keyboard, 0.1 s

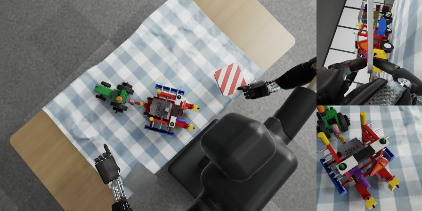R 362 1021 182, -99 -13 -11, -14 98 14, 5, tips 18 36 142, 1 68 136, -2 40 81, -17 39 79, -33 39 78. L -216 961 -83, -24 71 66, -7 -69 72, 42, tips 6 21 147, 21 85 138, 14 40 79, 28 40 75, 44 41 72. Camera 1104, 0 99 10, 100 0 0

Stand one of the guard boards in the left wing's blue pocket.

R> a35 r13 w4 i4 e1 j4 x5 L> z5
